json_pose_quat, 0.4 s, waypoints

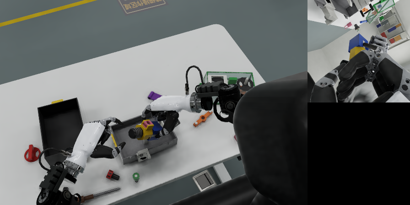R 387 5 159, -32 83 -46, 92 39 5, 40, tips -68 109 188, -75 172 205, -73 119 151, -92 124 140, -112 129 130. L 396 92 186, -15 -96 -23, 84 -24 48, 46, tips 48 106 185, 52 187 195, 53 126 143, 74 131 135, 94 134 126. Camera -26 173 968, 51 -22 -83, -39 -92 0
{"right": {"position": [0.387, 0.005, 0.159], "rotation": [0.418, -0.462, -0.720, -0.305], "gripper": 0.040, "thumb": [-0.068, 0.109, 0.188], "index": [-0.075, 0.172, 0.205], "middle": [-0.073, 0.119, 0.151], "ring": [-0.092, 0.124, 0.140], "little": [-0.112, 0.129, 0.130]}, "left": {"position": [0.396, 0.092, 0.186], "rotation": [0.511, 0.706, 0.342, -0.352], "gripper": 0.046, "thumb": [0.048, 0.106, 0.185], "index": [0.052, 0.187, 0.195], "middle": [0.053, 0.126, 0.143], "ring": [0.074, 0.131, 0.135], "little": [0.094, 0.134, 0.126]}}

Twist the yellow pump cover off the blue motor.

{"right": {"position": [0.390, 0.011, 0.163], "rotation": [0.419, -0.454, -0.722, -0.312], "gripper": 0.000}, "left": {"position": [0.396, 0.086, 0.186], "rotation": [0.512, 0.707, 0.340, -0.351], "gripper": 0.043}}
